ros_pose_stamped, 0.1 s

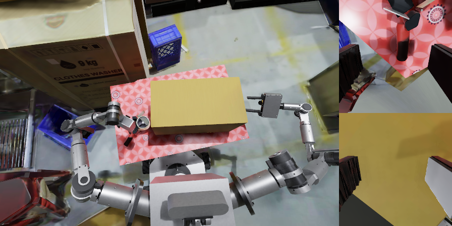R 399 -445 196, 23 94 -26, -77 1 -64, 72. L 301 322 175, -15 10 -98, -52 -85 -1, 72. Camera 103 65 1116, 28 -2 -96, -7 -100 0
right_pose: {position: {x: 0.3988, y: -0.4445, z: 0.1956}, orientation: {x: -0.679, y: 0.412, z: 0.182, w: 0.580}}
right_gripper: {position: 0.0715}
left_pose: {position: {x: 0.3013, y: 0.3218, z: 0.1748}, orientation: {x: -0.959, y: 0.270, z: 0.085, w: 0.030}}
left_gripper: {position: 0.0715}

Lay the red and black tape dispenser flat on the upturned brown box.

right_pose: {position: {x: 0.3990, y: -0.4445, z: 0.1955}, orientation: {x: -0.679, y: 0.412, z: 0.181, w: 0.580}}
right_gripper: {position: 0.0717}
left_pose: {position: {x: 0.2950, y: 0.3219, z: 0.1626}, orientation: {x: -0.959, y: 0.271, z: 0.085, w: 0.026}}
left_gripper: {position: 0.0720}
